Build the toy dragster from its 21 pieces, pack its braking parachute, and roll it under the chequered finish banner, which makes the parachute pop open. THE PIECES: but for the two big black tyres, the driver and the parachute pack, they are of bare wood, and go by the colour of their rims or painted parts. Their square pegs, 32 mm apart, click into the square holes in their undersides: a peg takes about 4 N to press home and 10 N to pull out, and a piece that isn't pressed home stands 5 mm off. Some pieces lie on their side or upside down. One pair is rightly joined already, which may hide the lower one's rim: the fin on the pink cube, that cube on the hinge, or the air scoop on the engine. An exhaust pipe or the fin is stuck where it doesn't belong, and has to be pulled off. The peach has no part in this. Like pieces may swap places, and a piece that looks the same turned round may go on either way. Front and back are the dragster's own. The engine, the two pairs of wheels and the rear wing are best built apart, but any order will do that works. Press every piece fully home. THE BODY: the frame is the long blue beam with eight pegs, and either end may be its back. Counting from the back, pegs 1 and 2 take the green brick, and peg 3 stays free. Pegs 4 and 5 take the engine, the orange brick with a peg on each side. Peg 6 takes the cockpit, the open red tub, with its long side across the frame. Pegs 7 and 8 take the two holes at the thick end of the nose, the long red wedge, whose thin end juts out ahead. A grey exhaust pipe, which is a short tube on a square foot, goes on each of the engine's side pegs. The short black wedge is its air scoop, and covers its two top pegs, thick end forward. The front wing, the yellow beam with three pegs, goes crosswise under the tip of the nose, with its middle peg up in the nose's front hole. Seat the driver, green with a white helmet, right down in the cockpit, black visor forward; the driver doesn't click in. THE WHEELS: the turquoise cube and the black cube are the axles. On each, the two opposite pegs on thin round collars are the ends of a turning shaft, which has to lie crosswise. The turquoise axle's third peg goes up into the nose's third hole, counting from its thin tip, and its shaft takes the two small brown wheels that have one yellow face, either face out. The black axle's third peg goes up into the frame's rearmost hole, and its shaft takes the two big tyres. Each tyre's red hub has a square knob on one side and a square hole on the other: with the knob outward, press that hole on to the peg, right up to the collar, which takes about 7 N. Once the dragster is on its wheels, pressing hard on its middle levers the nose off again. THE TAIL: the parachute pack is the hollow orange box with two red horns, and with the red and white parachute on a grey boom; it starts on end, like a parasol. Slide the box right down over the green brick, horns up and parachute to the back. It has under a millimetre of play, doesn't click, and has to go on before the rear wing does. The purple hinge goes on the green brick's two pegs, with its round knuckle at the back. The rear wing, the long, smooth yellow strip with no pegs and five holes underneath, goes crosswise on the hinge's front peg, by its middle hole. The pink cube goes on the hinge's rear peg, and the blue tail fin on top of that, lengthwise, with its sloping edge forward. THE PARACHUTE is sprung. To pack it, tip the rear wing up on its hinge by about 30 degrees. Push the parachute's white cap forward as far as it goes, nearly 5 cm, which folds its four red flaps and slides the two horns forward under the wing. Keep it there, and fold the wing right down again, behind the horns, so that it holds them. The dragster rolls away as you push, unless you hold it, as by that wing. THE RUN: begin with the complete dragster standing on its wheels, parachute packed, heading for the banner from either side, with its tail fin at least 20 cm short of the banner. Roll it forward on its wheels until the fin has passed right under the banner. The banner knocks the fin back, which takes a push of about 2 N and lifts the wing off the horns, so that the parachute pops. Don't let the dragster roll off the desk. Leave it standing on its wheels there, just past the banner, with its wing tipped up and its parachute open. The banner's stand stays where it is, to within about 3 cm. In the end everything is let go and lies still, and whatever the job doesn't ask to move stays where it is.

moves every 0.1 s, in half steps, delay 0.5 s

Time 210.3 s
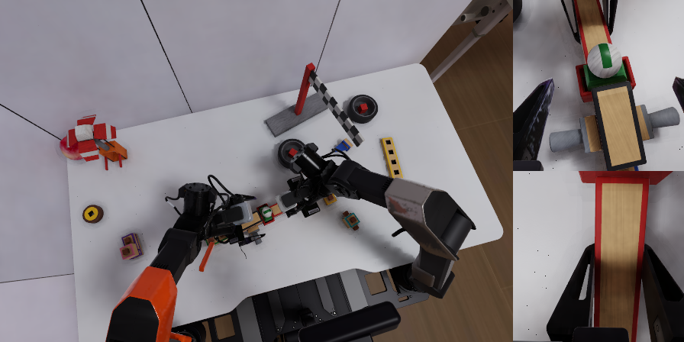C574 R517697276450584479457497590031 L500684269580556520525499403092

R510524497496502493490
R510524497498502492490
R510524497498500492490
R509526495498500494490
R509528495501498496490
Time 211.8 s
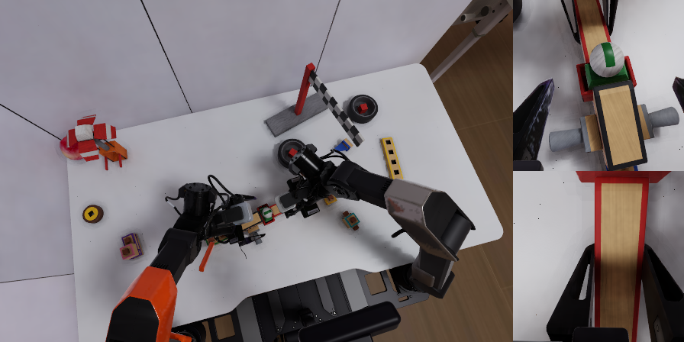C574 R517698277451585480458497591031 L500684269580556520525499403092

R508526492499502488490
R508526492499500490490
R509526493497500490490
R509526493497500490490
R508526492497500490490
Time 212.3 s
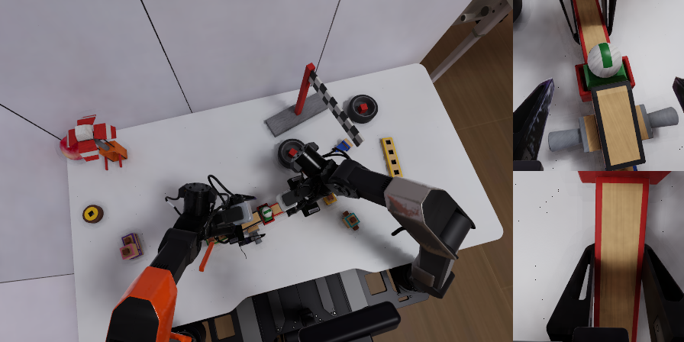C574 R517698277449583478457497590031 L500684269580556520525499403092

R508526492497500490490
R508526492497500490490
R508526492497500490490
R508526492497500490490
R508526492497500490490
R508526492497500490490
R508526492497500490490
R508526492497500490490
R502508499499500498490
R497492505501502504490
R499488504
R501486502
R499486502
R498490501
R496490499
R496490499
R496490499
R496490499
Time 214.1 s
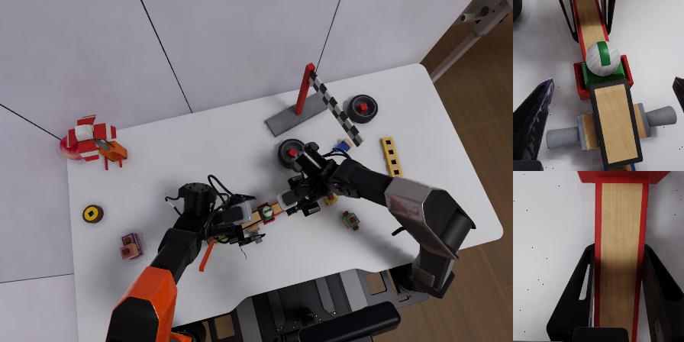C574 R517698277449584479458498591031 L500684269580556520525499403092

R495490497
R496492499
R496492499
R495494497
R497494497
R498496499
R498496499
hold
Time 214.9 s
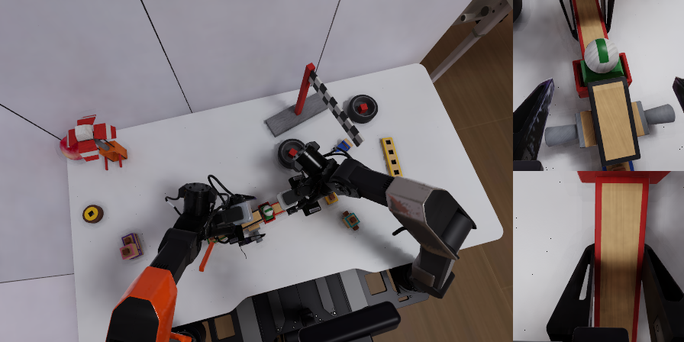C574 R517698277450584479459498591031 L500684269580556520525499403092

hold
hold
hold
hold
hold
R499506498
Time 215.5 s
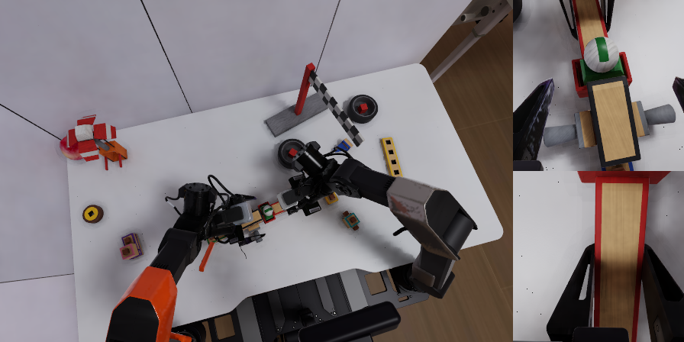C574 R517697277449584479459498591031 L500684269580556520525499403092

R499514498
R501512498498500499523
R503508497497500497523
R504508499499500496519
R508514500498500494500
R510516497498500494500
R510516497498502492500
R508514498498502494500
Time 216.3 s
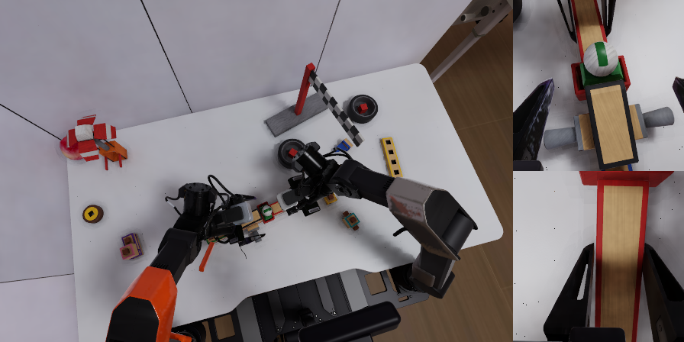C574 R516697277447582479459496591042 L500684269580556520525499403092

R509490502
R513468503499498498500
R511448503502506499500
R511436501502514501500
R514444498502524501500
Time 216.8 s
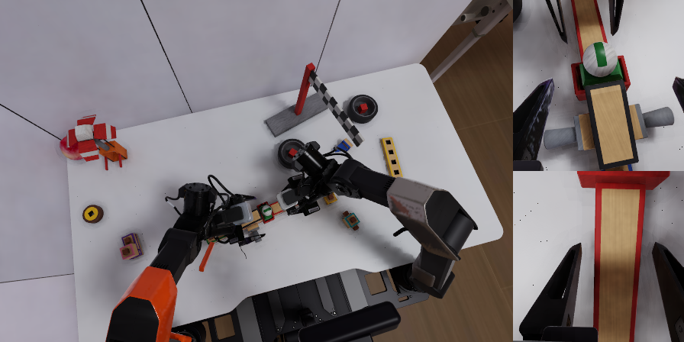C574 R516697277447583480459496591053 L500684269580556520525499403092

R518458497503532503500
R527472499502536501500
R535476500502536501500
R541478505502536501500
R543480507501534502500
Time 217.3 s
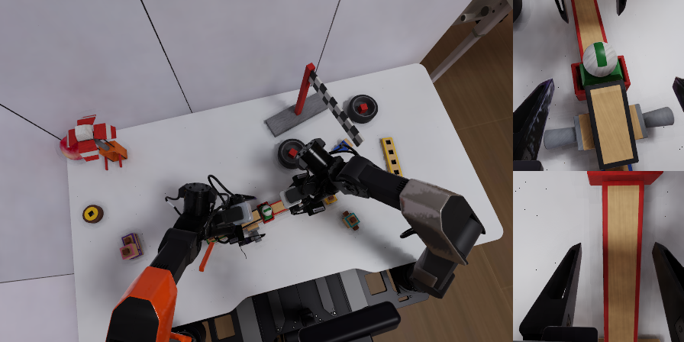C574 R519689277449584481465499593053 L500684269580556520525499403092

R546484510501536502500
R550488515502538501500
R554490514502536499500
R554490516502536499500
R555492518501538502500
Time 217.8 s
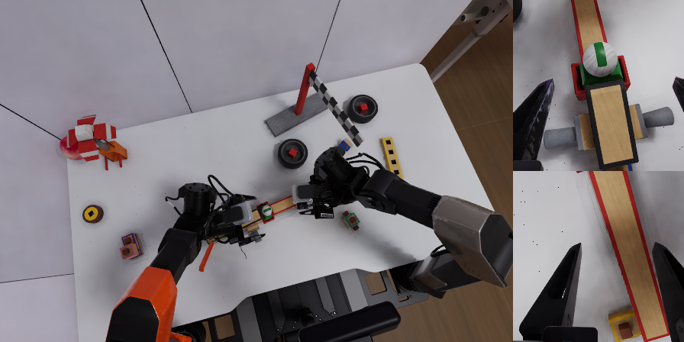C574 R526685277446584497495500600053 L500684269580556520525499403092

R557494519501538502500
R562496520502538499500
R562496522502538499500
R563498524502538501500
R563500526502538501500
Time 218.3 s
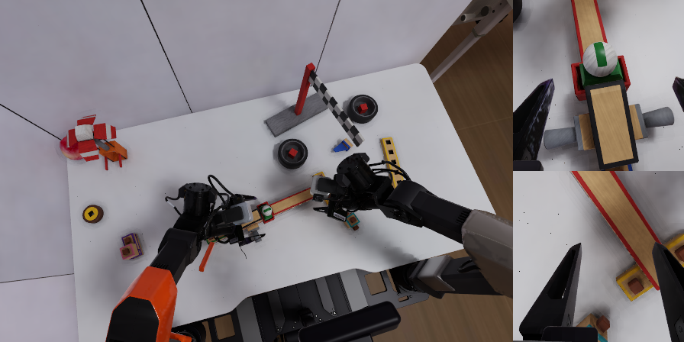C574 R537684280449585513526500597053 L500684269580556520525499403092

R565502525500538500500
R568502527500538500500
R570504528500540500500
R571506530500540500500
R571510532500540500500
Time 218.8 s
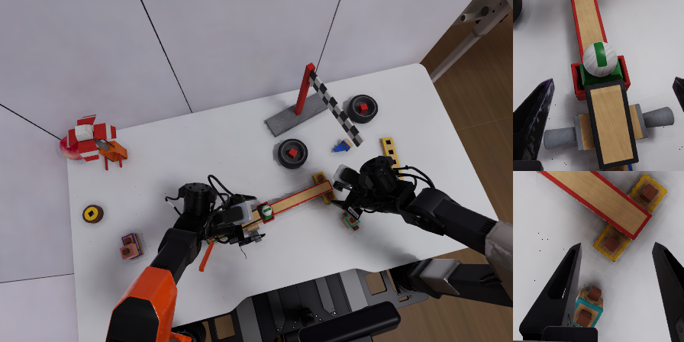C574 R551685285456585528555500584053 L500684269580556520525499403092

R574512533501540498500
R576516533499538498500
R574518535498538499500
R553514525498528499500
R553516525499526498500
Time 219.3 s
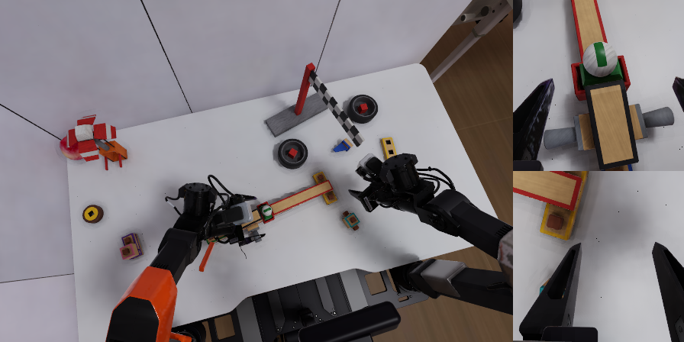C574 R566687291467586539578501563053 L500684269580556520525499403092

R561520531499530498500
R557520526498526499500
R549520526498522499500
R544520525498520499500
R541520522498518499500
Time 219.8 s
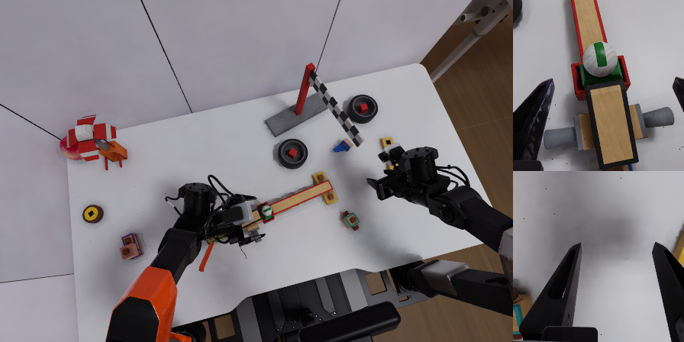C574 R581689298480586546592501540053 L500684269580556520525499403092

R536518517498516499500
R531514514498514499500
R519510509498508501500
R515508508498506501500
R515508510
